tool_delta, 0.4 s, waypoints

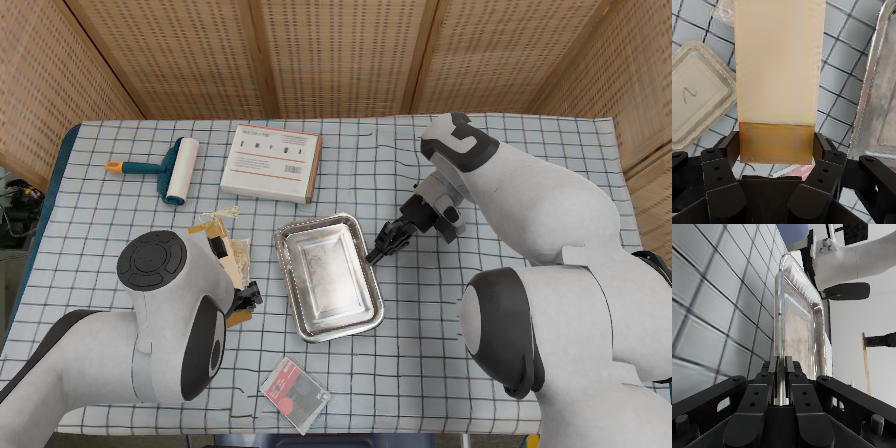R 87 807 250, -71 36 -61, -39 -92 -8, 6. L -182 717 119, 0 100 0, 93 0 37, 63. Camera 870, 1 93 37, 100 -1 0

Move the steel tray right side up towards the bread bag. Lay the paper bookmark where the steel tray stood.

R478471509527498507494 L500500500500500501490
